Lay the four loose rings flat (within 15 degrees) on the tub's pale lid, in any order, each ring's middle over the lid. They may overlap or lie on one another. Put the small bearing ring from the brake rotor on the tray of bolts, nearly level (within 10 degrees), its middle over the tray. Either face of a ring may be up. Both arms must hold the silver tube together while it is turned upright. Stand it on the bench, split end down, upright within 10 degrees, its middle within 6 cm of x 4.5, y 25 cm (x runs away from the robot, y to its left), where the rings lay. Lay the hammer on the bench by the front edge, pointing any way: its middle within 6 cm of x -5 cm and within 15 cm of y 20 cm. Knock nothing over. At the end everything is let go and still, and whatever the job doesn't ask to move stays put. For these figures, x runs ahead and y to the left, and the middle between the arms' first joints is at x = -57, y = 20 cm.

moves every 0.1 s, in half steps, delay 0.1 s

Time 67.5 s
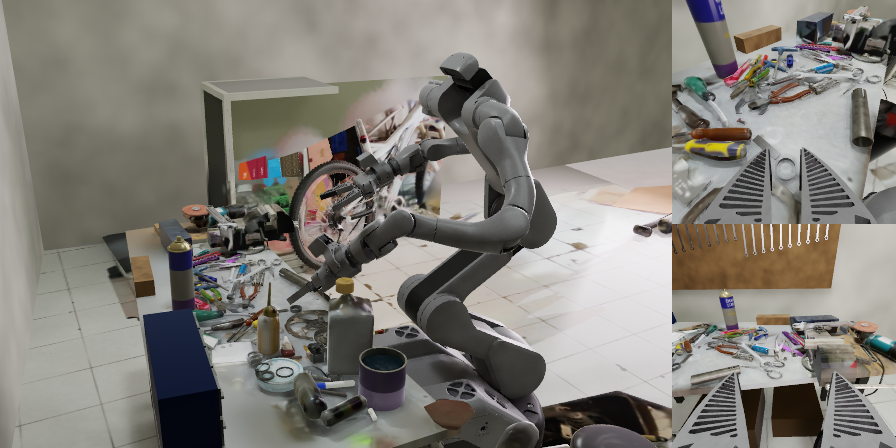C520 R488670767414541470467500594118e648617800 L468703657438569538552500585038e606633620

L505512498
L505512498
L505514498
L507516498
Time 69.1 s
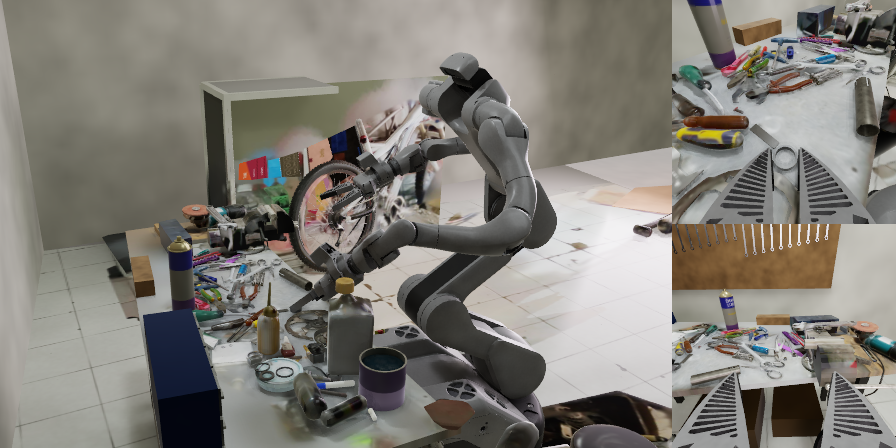C520 R488670767414541470467500594118e648617800 L469709656438569537552500585032e607634621

L501502498500500500492
L501502498500500500495
L501502498500500500495
L502500501500500500506
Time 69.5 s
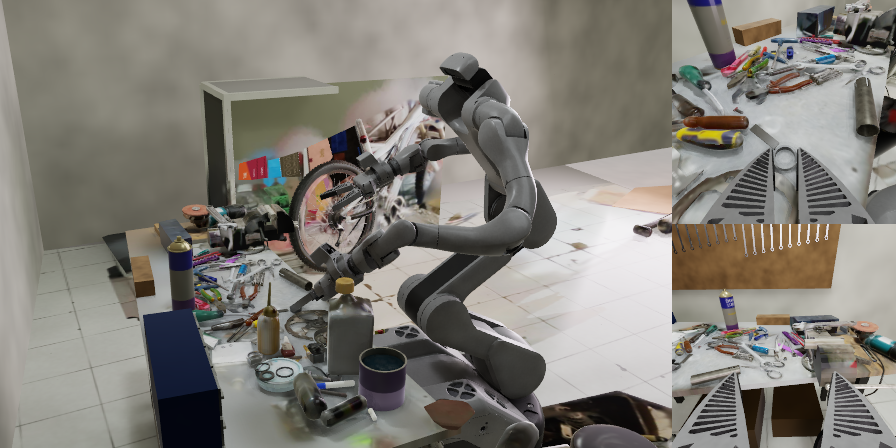C520 R488670767414541470467500594118e648617800 L469709656438569538552500585030e608635621

L502500501
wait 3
L501478498503494503500
L499454497504488508500
L503446492505478510500
L506444483507472511500
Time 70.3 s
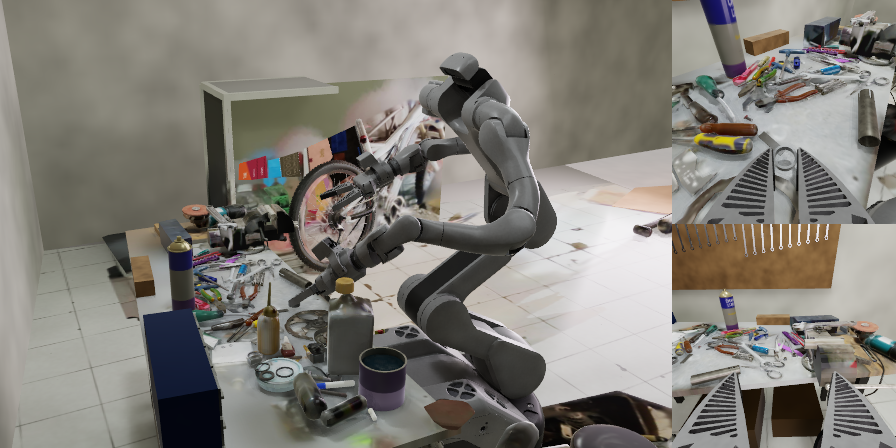C520 R488670767414541470467500594118e648617800 L468702654432565534546502589030e612636622

L511464474504468506500
L512482468501464504500
L510486461501464504500
L509488458501464504500
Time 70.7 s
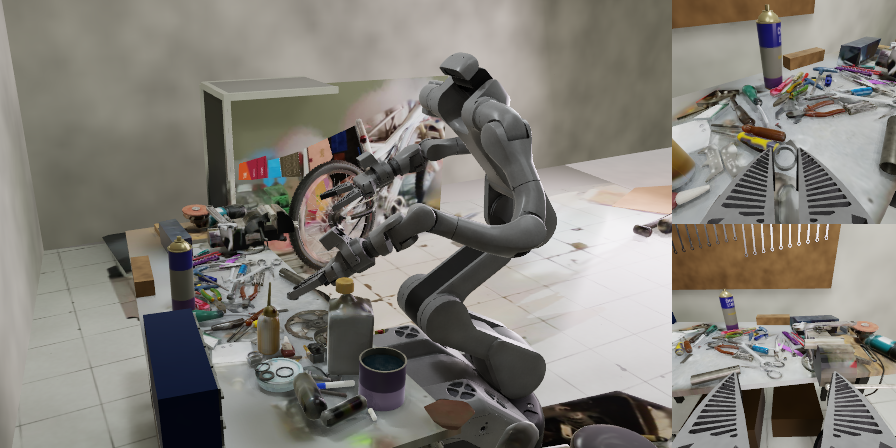C520 R488670767414541470467500594118e648617800 L469693643421560513519504598030e621644630

L504488453501464504500
L505488451501464504500
L503484446500462506500
L503482446500462506500
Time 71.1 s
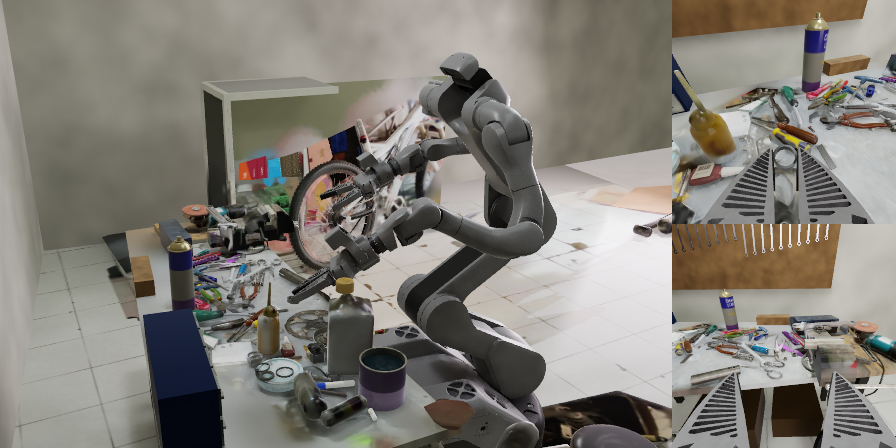C520 R488670767414541470467500594118e648617800 L470690632419558493495506600030e622651639

L502482443500464506500
L500482441500464506500
L498480440498462506500
L495478443498462506500
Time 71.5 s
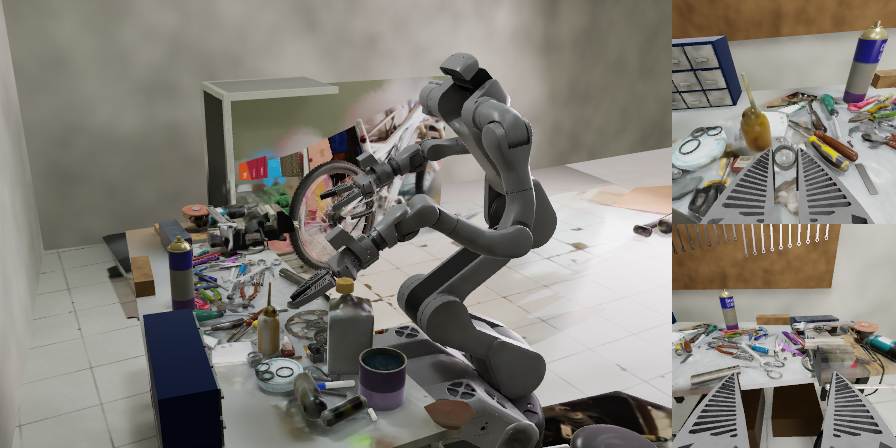C520 R488670767414541470467500594118e648617800 L471687619422554470468507595030e619658650

L494480447499464508500
L493480444499464508500
L490480441507464505500
L488476438515466501500
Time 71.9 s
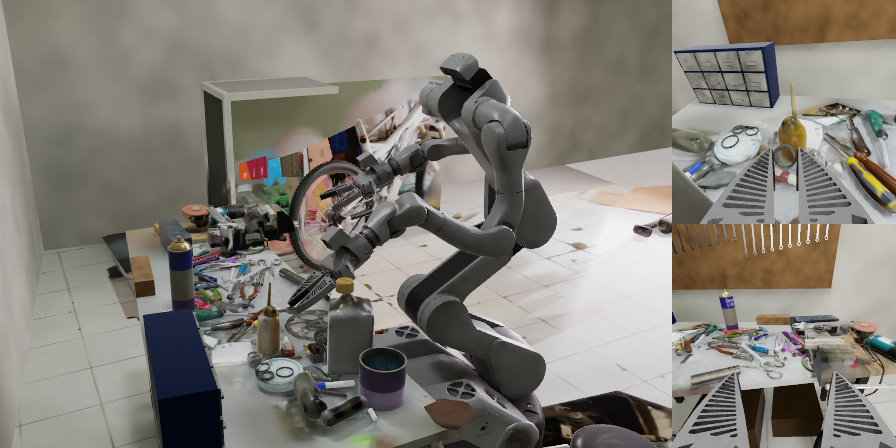C520 R488670767414541470467500594118e648617800 L472684606431551449444507582030e609662660

L487474438518468498500
L481474440520470497500
L477474441523472496500
L472472443522474497500
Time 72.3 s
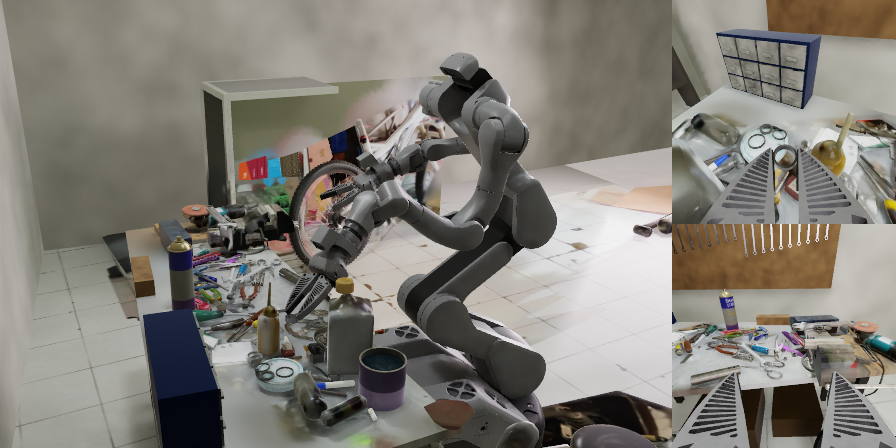C520 R488670767414541470467500594118e648617800 L472681589449562440424499564030e588659666

L473474469513484500500e424466493
L475482470513484498500
L484496450518474496500
L474506454522482491500
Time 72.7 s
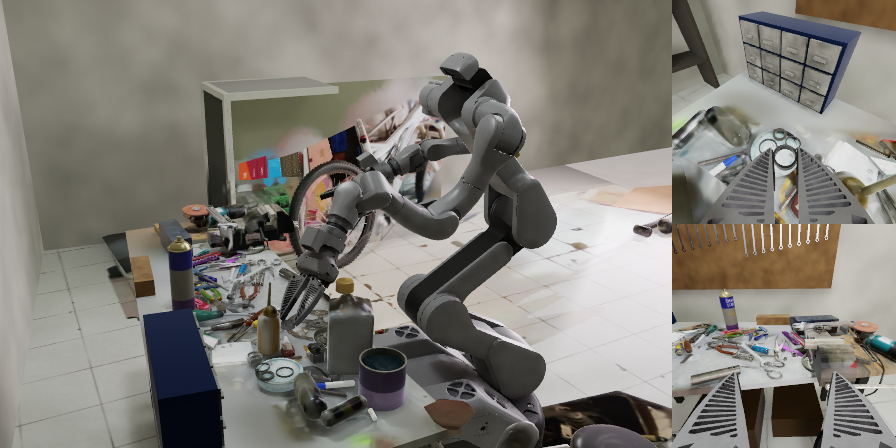C520 R488670767414541470467500594118e648617800 L471681580459569440415496553030e573652665

L469520463524494487500
L477532477520502486500
L481532489515506488500
L487532495512506491500
